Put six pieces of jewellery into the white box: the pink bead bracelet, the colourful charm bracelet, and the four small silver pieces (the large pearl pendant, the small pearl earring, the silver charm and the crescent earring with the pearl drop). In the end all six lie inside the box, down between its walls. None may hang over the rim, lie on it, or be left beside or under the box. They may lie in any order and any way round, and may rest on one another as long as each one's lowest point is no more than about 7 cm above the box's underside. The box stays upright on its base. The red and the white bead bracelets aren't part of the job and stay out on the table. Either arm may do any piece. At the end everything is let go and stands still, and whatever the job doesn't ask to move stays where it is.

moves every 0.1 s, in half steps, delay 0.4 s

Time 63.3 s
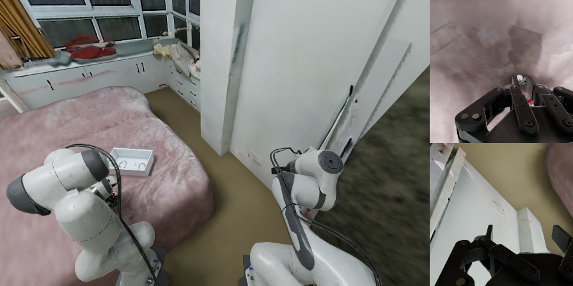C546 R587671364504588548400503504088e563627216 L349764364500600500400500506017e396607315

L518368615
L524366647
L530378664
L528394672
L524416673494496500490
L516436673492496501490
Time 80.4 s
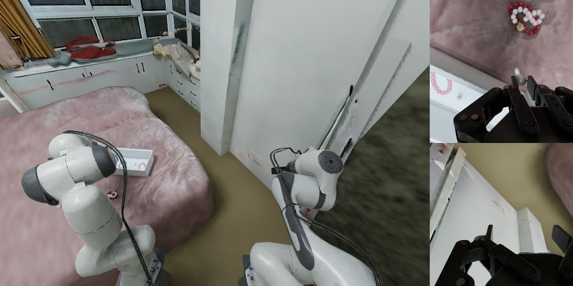C546 R587671364504588548400503504088e563627216 L337738406501600503407501463021e397611323

L517488573494532502490
L510486549494522502490
L500484524494514502490
L496482506494512502490
L494480496494510504490
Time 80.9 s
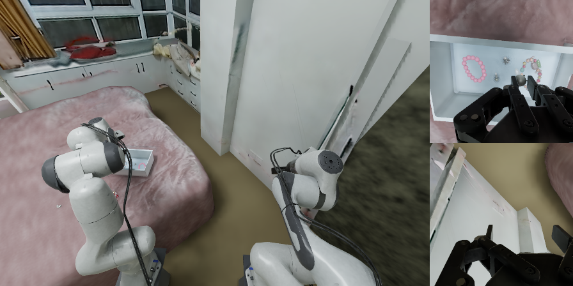C546 R587671364504588548400503504088e563627216 L349736431501600503400501499021e398617334

L495478492494510504490
L495478490494510502490
L497478490494510502490
L497482490496508502490
L497486492
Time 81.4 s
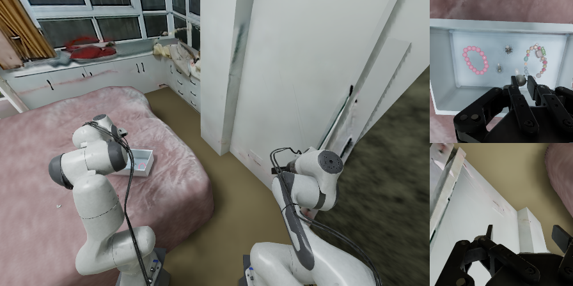C546 R587671364504588548400503504088e563627216 L349737437501600502400501502021e397621338

L499490492
L501492492
L504494494
L504496494
L504498494
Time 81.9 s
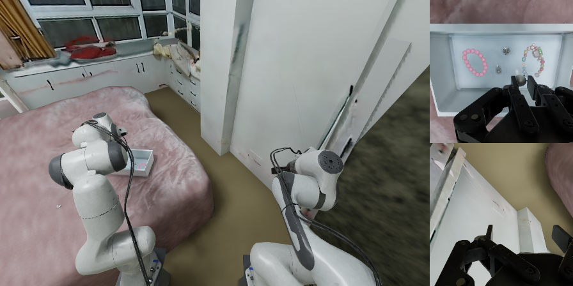C546 R587671364504588548400503504088e563627216 L349735436500600500400500506021e397620338

L502502494
L502502494
L502502496
hold
hold
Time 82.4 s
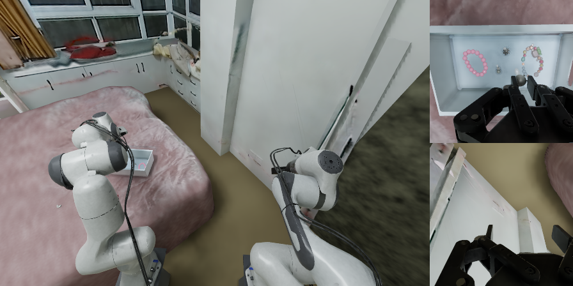C546 R587671364504588548400503504088e563627216 L349734436500600500400500507021e398620338

hold
hold
hold
L500502504
L500502504
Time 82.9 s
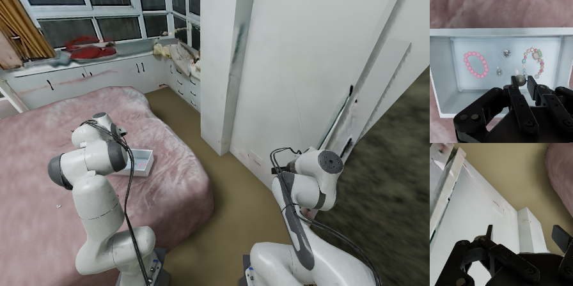C546 R587671364504588548400503504088e563627216 L349734435500600500400500507021e398620337

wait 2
L503520512
L507536520
L512582525
L512622529
L508644526
L503648520
L501622518500494498490
L499594518502494498490
L499558520502494496490
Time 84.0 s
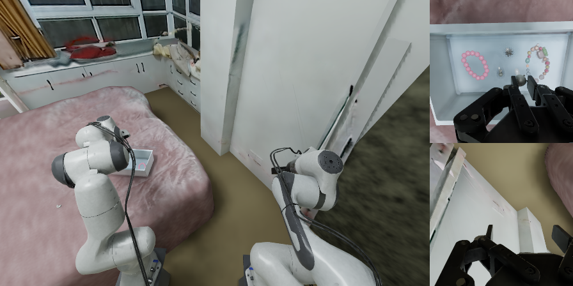C546 R587671364504588548400503504088e563627216 L351743437499600500400499508021e398623340

L500534522504494496490
L502520522504492496490
L502518522504492494490
L501520520502494494490
L501524520502494494490
